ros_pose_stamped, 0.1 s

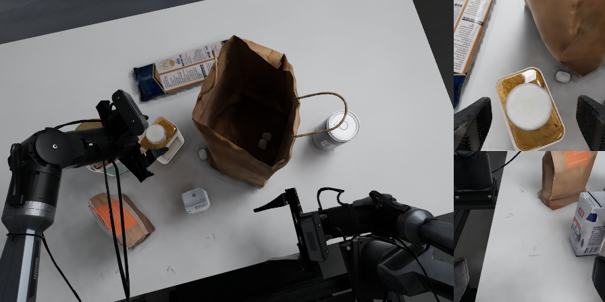R 122 -59 117, 4 93 -37, 100 -4 0, 98. L 370 116 171, 17 -55 -82, -95 -31 1, 69. Camera 204 15 791, 16 -6 -99, -25 -97 2
right_pose: {position: {x: 0.1221, y: -0.0592, z: 0.1171}, orientation: {x: -0.597, y: -0.575, z: -0.404, w: 0.387}}
right_gripper: {position: 0.0983}
left_pose: {position: {x: 0.3701, y: 0.1156, z: 0.1714}, orientation: {x: 0.771, y: -0.561, z: 0.242, w: 0.180}}
left_gripper: {position: 0.0695}

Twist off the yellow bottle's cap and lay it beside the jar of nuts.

right_gripper: {position: 0.0986}
left_pose: {position: {x: 0.3737, y: 0.1132, z: 0.1635}, orientation: {x: 0.772, y: -0.559, z: 0.248, w: 0.173}}
left_gripper: {position: 0.0701}
